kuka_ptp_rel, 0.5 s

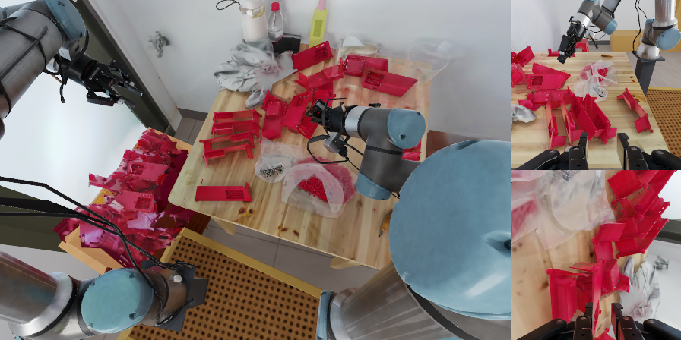R joints 84 -74 133 -185 -53 31, 553 -69 286, 53 55 -65, 19 67 72, 23. L joints 110 -70 87 -70 -135 -44, 479 423 410, -14 -81 -57, -98 17 0, 36. Camera 81 -12 921, 39 13 -91, 14 -99 -8

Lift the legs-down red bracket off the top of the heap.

R: PTP_REL {A1 0.05, A2 0.13, A3 -0.12, A4 0.07, A5 -0.01, A6 -0.12}
R: GRIP(23.7)
L: GRIP(34.7)
